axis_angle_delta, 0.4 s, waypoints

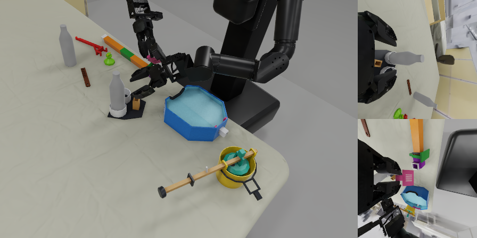R 321 -149 159, 15 64 -76, -19 77 61, 22. L 523 -20 141, 74 -46 -50, -53 -85 0, 81. Camera 989 687 865, -52 -46 -72, -75 65 13

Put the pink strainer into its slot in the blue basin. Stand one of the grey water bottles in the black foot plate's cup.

right position: 0.0 1.1 0.0; rotation: 0.13 -0.62 0.77 2.3; gripper: 0.0
left position: -13.4 7.5 1.4; rotation: 0.00 -0.01 1.00 0.2; gripper: 8.0
